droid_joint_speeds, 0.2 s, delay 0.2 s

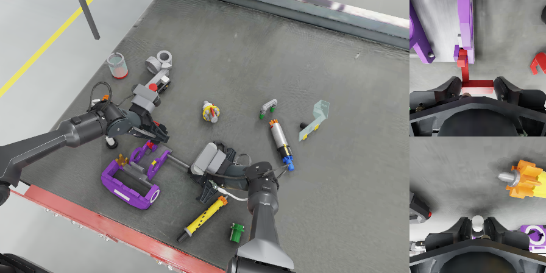R joints 9 120 -78 58 53 -109, 413 -78 23, 13 70 -70, -98 19 0, 17. L joints -19 120 -92 9 38 -18, 488 95 42, 49 -10 -87, 20 98 0, 49. Camera 131 -195 760, 46 17 -87, 35 -94 0

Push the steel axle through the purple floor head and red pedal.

[0.06, 0.02, -0.06, -0.01, -0.02, 0.07, 1.00, 0.00, 0.00, 0.00, 0.00, 0.00, 0.00, 0.91]
